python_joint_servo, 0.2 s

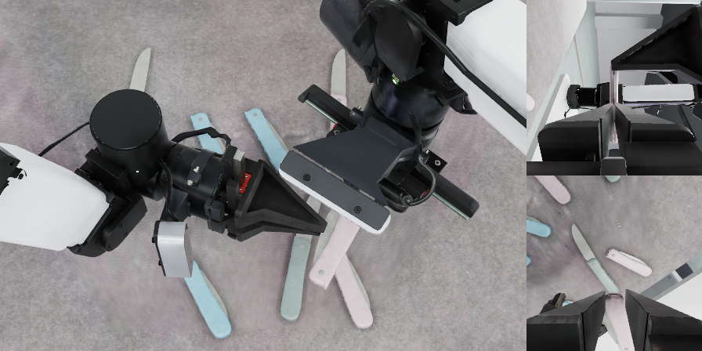R joints 31 100 84 -78 -10 -108, 243 -120 138, -15 10 -98, -67 -75 2, 19. L joints -37 122 48 73 76 90, 219 -73 130, -39 -92 2, 2 1 100, 1. Camera 2 -15 723, 41 -2 -91, -1 -100 2
right.servo_j([0.534, 1.748, 1.463, -1.366, -0.172, -1.881])
right.gripper.move(0.019)
left.servo_j([-0.642, 2.121, 0.844, 1.279, 1.325, 1.565])
left.gripper.move(0.001)

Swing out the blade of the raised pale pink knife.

right.servo_j([0.508, 1.715, 1.425, -1.341, -0.175, -1.741])
right.gripper.move(0.000)
left.servo_j([-0.634, 2.070, 0.733, 1.340, 1.177, 1.567])
left.gripper.move(0.000)
